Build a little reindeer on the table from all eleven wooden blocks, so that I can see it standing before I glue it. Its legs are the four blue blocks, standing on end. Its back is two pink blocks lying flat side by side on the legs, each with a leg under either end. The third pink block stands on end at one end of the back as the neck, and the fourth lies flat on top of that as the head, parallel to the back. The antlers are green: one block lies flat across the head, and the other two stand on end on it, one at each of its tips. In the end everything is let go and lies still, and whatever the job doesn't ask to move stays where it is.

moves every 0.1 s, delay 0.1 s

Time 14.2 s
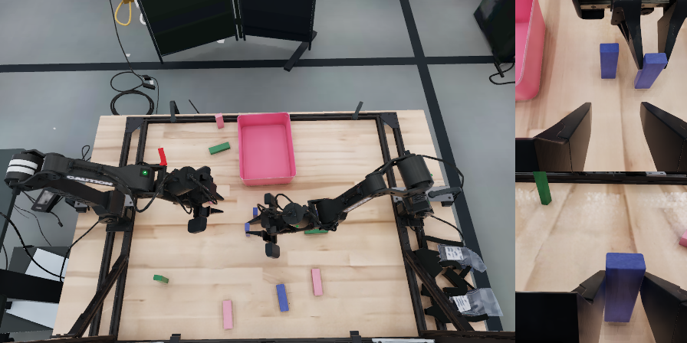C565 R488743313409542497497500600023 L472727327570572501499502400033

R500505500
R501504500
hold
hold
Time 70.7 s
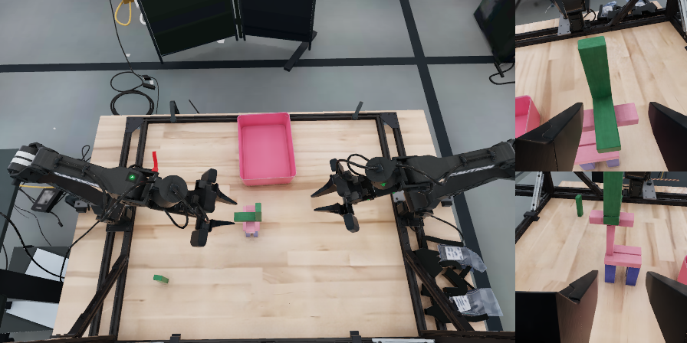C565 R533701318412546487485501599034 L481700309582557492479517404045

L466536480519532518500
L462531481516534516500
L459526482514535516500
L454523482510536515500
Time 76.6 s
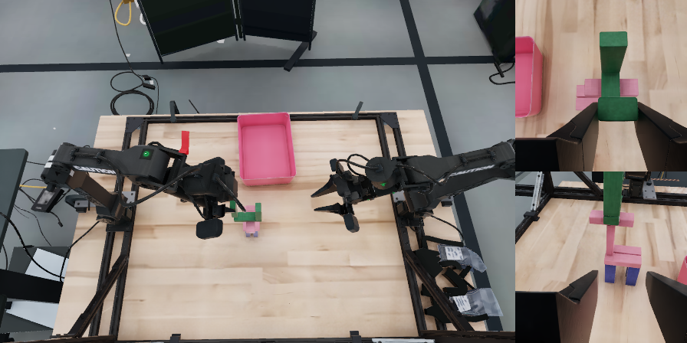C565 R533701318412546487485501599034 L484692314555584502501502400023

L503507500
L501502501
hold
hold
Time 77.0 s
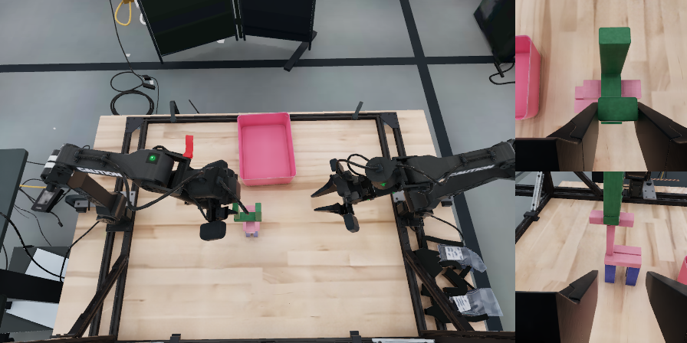C565 R533701318412546487485501599034 L485693314555584502501502400023

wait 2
L500501500
L499504499499500501490
L499506499
L500505500
L500505500
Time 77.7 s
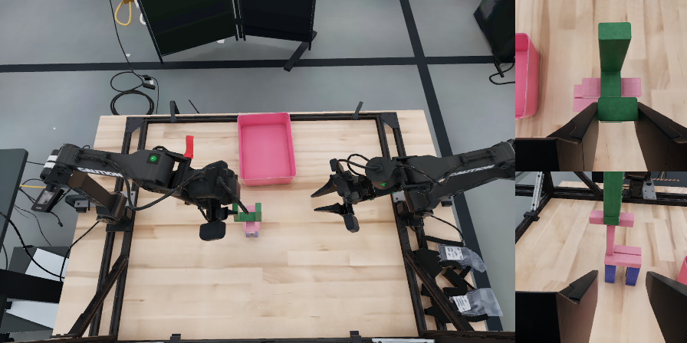C565 R533701318412546487485501599034 L484695313554584501501501400023

L500503500
L500502500
L500501500
hold
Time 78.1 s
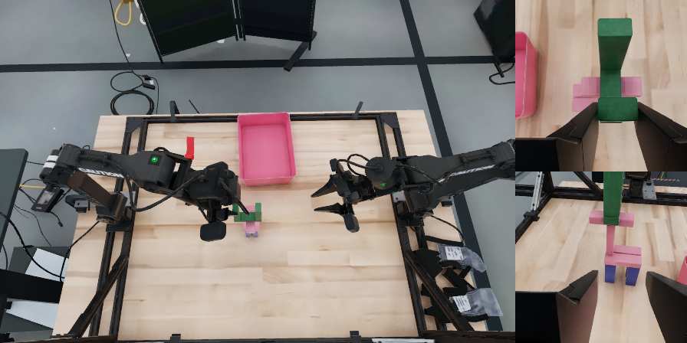C565 R533701318412546487485501599034 L484696314554584501501501400023

hold
hold
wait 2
L500501500500500500514
L500500500500500500511
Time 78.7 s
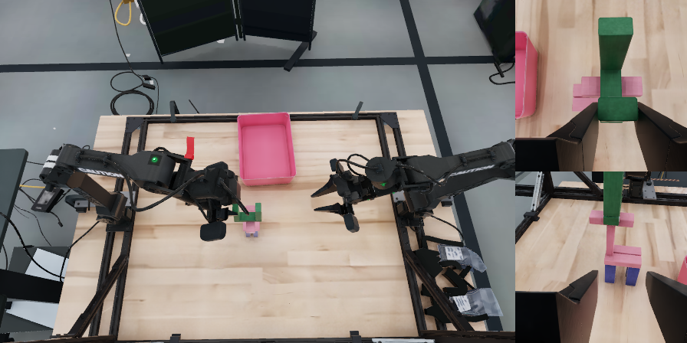C565 R533701318412546487485501599034 L484696314554584501501501400025

L500500499500500500507
hold
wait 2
L497496501
L494492500
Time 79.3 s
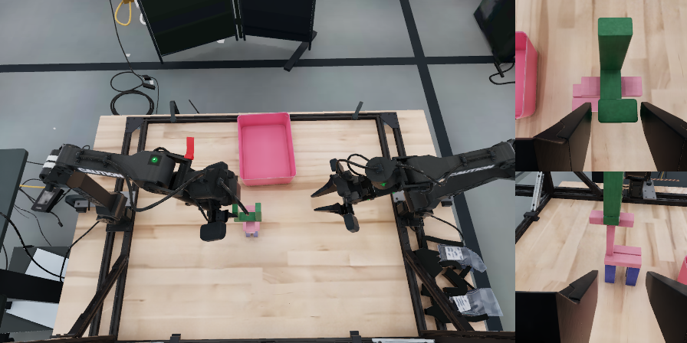C565 R533701318412546487485501599034 L484695314554584501501501400033

L490486500
L488481500
L482473501
L477466500
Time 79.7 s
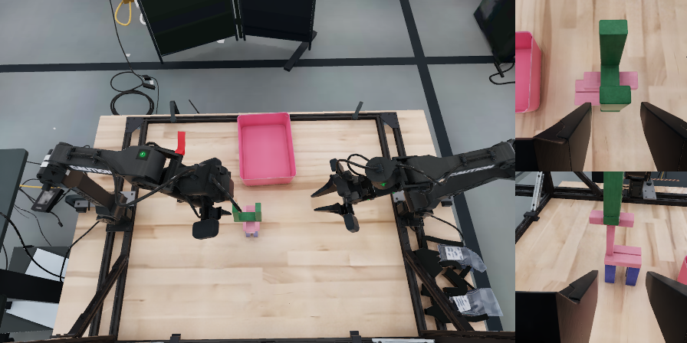C565 R533701318412546487485501599034 L479688314554584501501501400033

L477466500
L479469500
L483477501
L487483501
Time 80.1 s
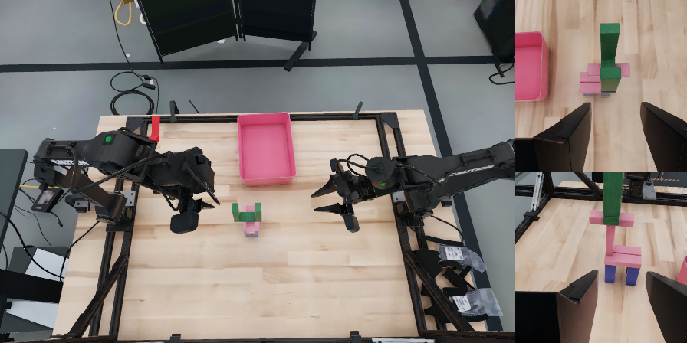C565 R533701318412546487485501599034 L471675313555584501501501400033

L493492500
L498497500
hold
hold
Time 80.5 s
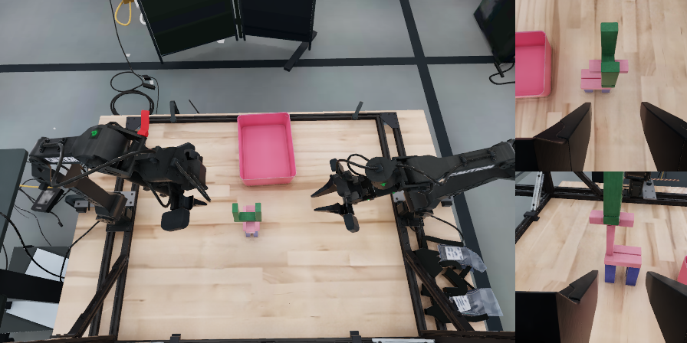C565 R533701318412546487485501599034 L469673314555584501501501400033

hold
hold
hold
hold
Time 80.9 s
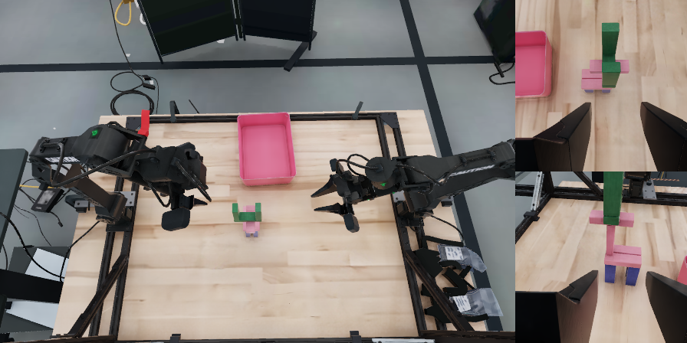C565 R533701318412546487485501599034 L469673314555584501501501400033

hold
hold
hold
hold
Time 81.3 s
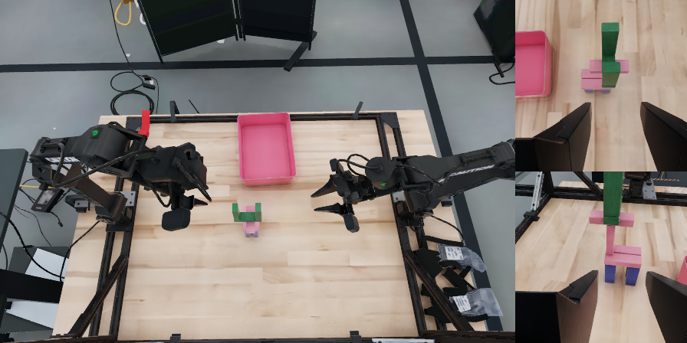C565 R533701318412546487485501599034 L469673314555584501501501400033

hold
hold
hold
hold
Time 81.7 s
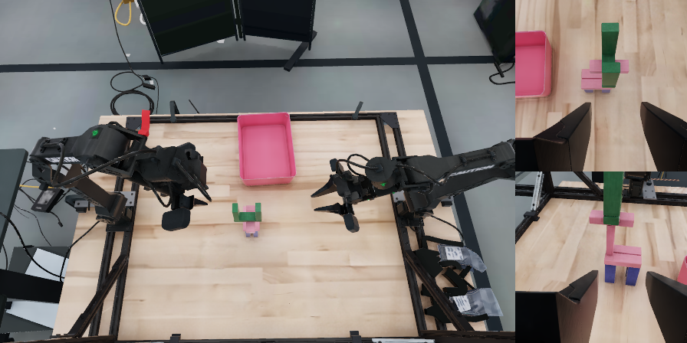C565 R533701318412546487485501599034 L469673314555584501501501400033

done
